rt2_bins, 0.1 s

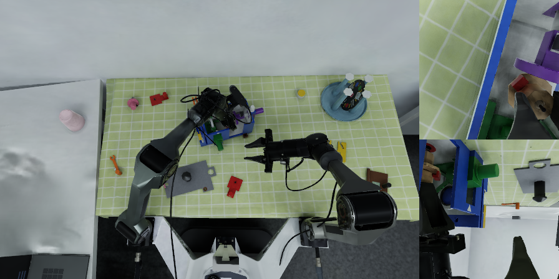R 243 -85 151, 8 87 -49, -100 6 -5, 33. L 400 -20 86, 13 -22 -97, -85 -52 0, 25. Camera -4 -1 999, 33 5 -94, 0 -100 -6

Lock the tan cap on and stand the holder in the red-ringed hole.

0 128 128 128 128 128 128 171 128 128 127 128 128 128 219
